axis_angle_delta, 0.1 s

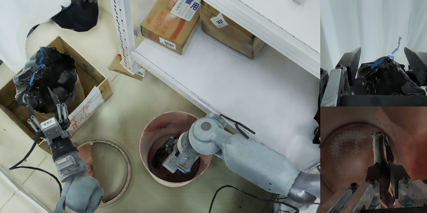R 337 -41 107, 2 33 -94, 57 77 28, 12. L 469 307 385, 91 41 1, 41 -91 0, 60. Camera 103 -4 1455, 29 -1 -96, -5 -100 0

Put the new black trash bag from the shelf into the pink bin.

right position: -0.2 -0.3 -0.6; rotation: -0.81 0.58 -0.12 0.5; gripper: 0.0
left position: 0.0 0.0 0.0; rotation: -0.15 -0.08 0.99 0.1; gripper: 6.1
